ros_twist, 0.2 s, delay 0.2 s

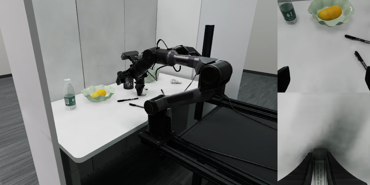R 396 -14 13, 2 1 -100, 41 -91 0, 15. L 197 282 224, 77 -9 -63, -12 -99 0, 99. Camera -427 862 490, 64 -68 -36, -73 -69 0

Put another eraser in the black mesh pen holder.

right_twist: {linear: {x: 0.064, y: -0.006, z: 0.182}, angular: {x: 0.24, y: -0.35, z: 0.02}}
right_gripper: {position: 0.000}
left_twist: {linear: {x: 0.000, y: 0.000, z: 0.000}, angular: {x: 0.00, y: 0.00, z: 0.00}}
left_gripper: {position: 0.099}
